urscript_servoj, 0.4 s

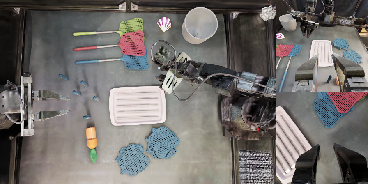R joints -24 -1 44 10 19 3, 149 -122 62, 15 45 -88, 84 -53 -13, 28. L joints 3 -52 62 1 10 -7, 20 171 255, 4 -94 -34, -99 -8 12, 28. Camera 0 -9 854, 10 -4 -99, 1 -100 4
servoj([-0.4262, -0.0228, 0.7716, 0.1694, 0.3247, 0.0436]) # right
rq_move(144) # right
servoj([0.0558, -0.9040, 1.0803, 0.0152, 0.1683, -0.1282]) # left
rq_move(147) # left

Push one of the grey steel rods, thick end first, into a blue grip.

servoj([-0.2556, -0.0114, 0.6320, 0.1153, 0.5324, -0.0631]) # right
rq_move(149) # right
servoj([0.1154, -0.7297, 0.8799, -0.0536, 0.4975, -0.1719]) # left
rq_move(148) # left
